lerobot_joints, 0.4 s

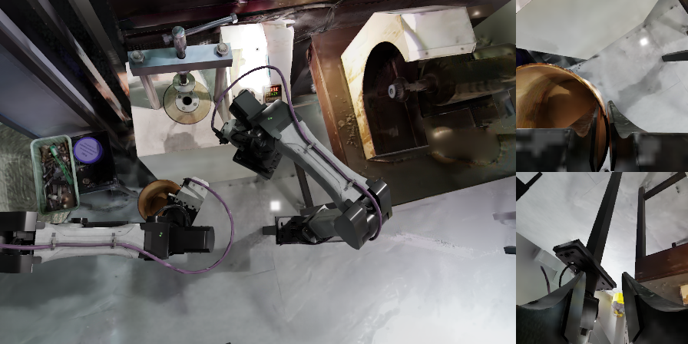R joints 40 89 74 -80 -9 -22, 156 -162 133, -16 6 -98, 86 -48 -17, 39. L joints -92 82 45 -38 -39 -60, 72 51 57, 62 -23 -75, -43 -90 -8, 8. Camera 1 -7 1027, 16 -14 -98, -4 -99 14
{"right_j1.pos": 40.0, "right_j2.pos": 89.3, "right_j3.pos": 74.3, "right_j4.pos": -80.1, "right_j5.pos": -8.8, "right_j6.pos": -21.7, "right_grip.pos": 45, "left_j1.pos": -92.4, "left_j2.pos": 81.8, "left_j3.pos": 45.2, "left_j4.pos": -38.4, "left_j5.pos": -38.8, "left_j6.pos": -59.7, "left_grip.pos": 9}

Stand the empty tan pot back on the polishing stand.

{"right_j1.pos": 51.4, "right_j2.pos": 101.5, "right_j3.pos": 86.9, "right_j4.pos": -78.4, "right_j5.pos": -9.1, "right_j6.pos": -16.1, "right_grip.pos": 45, "left_j1.pos": -97.0, "left_j2.pos": 90.8, "left_j3.pos": 49.4, "left_j4.pos": -21.5, "left_j5.pos": -37.5, "left_j6.pos": -36.6, "left_grip.pos": 0}
